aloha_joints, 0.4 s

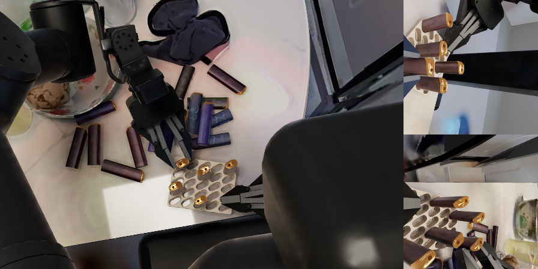R joints 22 -33 41 -121 15 17 35, 140 45 30, 8 82 -56, 100 -9 1, 0. L joints 109 155 44 -56 44 -63 -75, 226 127 58, -82 -28 -50, -33 94 2, 21. Camera 69 109 874, 22 -3 -97, -15 -99 0
[1.898, 2.710, 0.764, -0.979, 0.775, -1.092, -1.308, 0.20, 0.388, -0.583, 0.716, -2.115, 0.259, 0.297, 0.617, 0.00]

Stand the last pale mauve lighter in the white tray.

[1.933, 2.727, 0.780, -0.901, 0.821, -1.125, -1.370, 0.17, 0.390, -0.583, 0.717, -2.108, 0.264, 0.312, 0.617, 0.00]
